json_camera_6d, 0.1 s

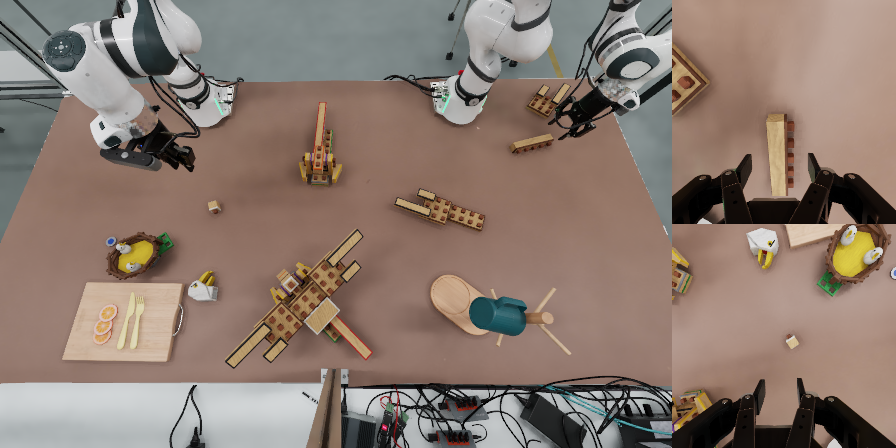R -431 -163 768, 2 34 94, -98 -19 9, 43. L 826 -349 1026, -24 39 89, 25 91 -33, 70. Camera 939, -2 -34 -94
{"right": {"position": [-0.431, -0.163, 0.768], "rotation": [-0.210, 0.922, -0.325, -0.977, -0.191, 0.090], "gripper": 0.043}, "left": {"position": [0.826, -0.349, 1.026], "rotation": [0.938, -0.143, 0.314, 0.251, 0.908, -0.334], "gripper": 0.070}}

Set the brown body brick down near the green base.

{"right": {"position": [-0.430, -0.163, 0.768], "rotation": [-0.211, 0.922, -0.324, -0.977, -0.192, 0.090], "gripper": 0.043}, "left": {"position": [0.822, -0.343, 1.036], "rotation": [0.938, -0.142, 0.317, 0.252, 0.906, -0.339], "gripper": 0.070}}
